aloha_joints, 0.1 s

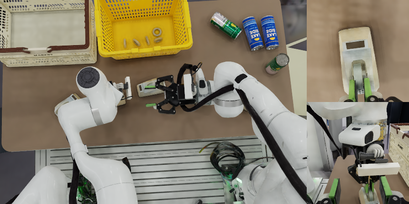R joints 55 -9 -27 -152 112 110 -149, 336 14 215, 0 100 0, 100 0 0, 59. L joints -131 59 105 -142 -60 107 92, 366 186 71, 0 0 -100, -98 -19 0, 11. Camera 112 1 1420, 17 0 -99, -6 -100 -1
[-2.279, 1.022, 1.831, -2.485, -1.040, 1.860, 1.604, 0.13, 0.961, -0.161, -0.469, -2.653, 1.956, 1.914, -2.596, 0.67]

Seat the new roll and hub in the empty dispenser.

[-2.284, 1.021, 1.833, -2.488, -1.038, 1.863, 1.609, 0.29, 0.961, -0.161, -0.469, -2.653, 1.956, 1.914, -2.596, 0.67]
